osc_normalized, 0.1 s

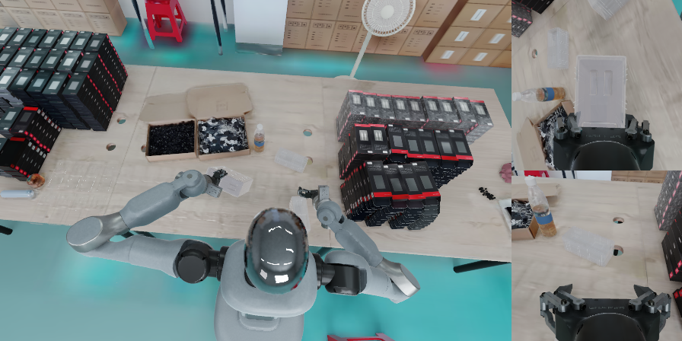R 454 -198 178, 71 10 -69, 14 -99 0, 102. L 401 214 266, 47 -28 -84, -78 32 -54, 71. Camera -124 40 1395, 47 3 -88, 8 -100 1

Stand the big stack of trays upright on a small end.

[-0.082, 0.010, -0.007, -0.013, 0.082, 0.001, -1.00, 0.056, -0.073, 0.005, 0.012, 0.073, 0.013, 0.42]
